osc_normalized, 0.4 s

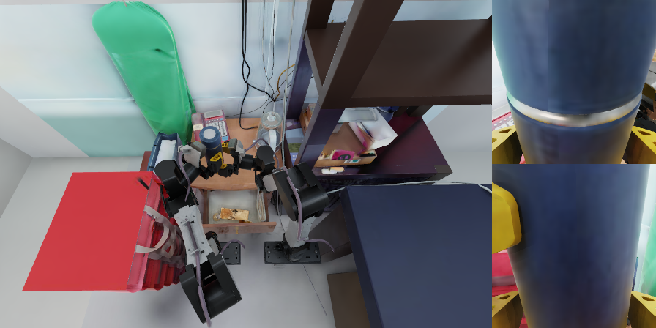R 310 126 559, 16 98 7, 99 -16 -2, 69. L 302 142 621, 83 -55 -7, -56 -83 -2, 66. Camera -95 24 1236, 48 0 -88, -1 -100 0

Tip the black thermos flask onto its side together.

[0.005, -0.001, 0.001, 0.000, 0.006, -0.009, -0.22, 0.003, -0.001, 0.000, 0.000, 0.002, 0.006, -0.17]
